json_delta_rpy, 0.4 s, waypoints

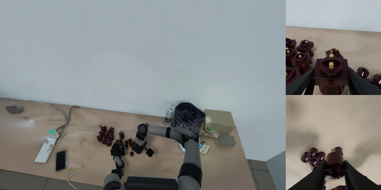R 315 63 150, 0 0 -100, -84 55 0, 28. L 384 225 105, 97 5 -22, 6 -100 0, 47. Camera -123 33 1240, 67 2 -74, 4 -100 1

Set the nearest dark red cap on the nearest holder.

{"right": {"position": {"x": -1.7, "y": 8.1, "z": 7.3}, "rotation": {"roll": -0.1, "pitch": -0.1, "yaw": 2.8}, "grip": 0.00}, "left": {"position": {"x": -14.3, "y": -19.0, "z": 0.3}, "rotation": {"roll": -0.1, "pitch": -0.2, "yaw": -18.1}, "grip": 0.02}}
